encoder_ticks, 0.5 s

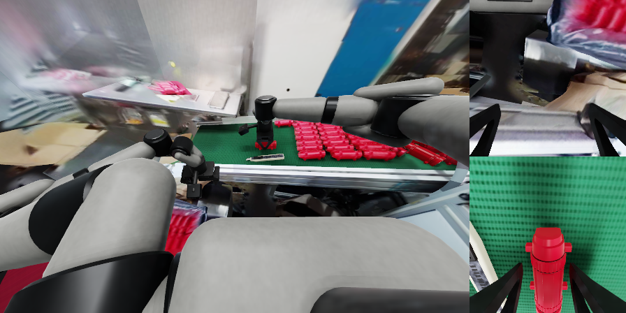R joints -71 24 -72 -93 -13 68 -79, 527 -84 28, 3 -16 -99, 99 -13 6, 47. L joints -4 73 -7 -141 -24 -50 -91, 351 179 -23, 0 -3 -100, -3 100 -3, 89. Torso joints 440. Base. Camera 62 58 428, 69 0 -72, -1 -100 0
1246,2322,1227,987,1899,2826,1152,47,2005,2876,1970,444,1776,1479,1014,89,440,0,0,2048

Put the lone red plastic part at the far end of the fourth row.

1248,2322,1226,988,1897,2823,1157,14,2005,2876,1970,444,1776,1479,1014,89,440,0,0,2048
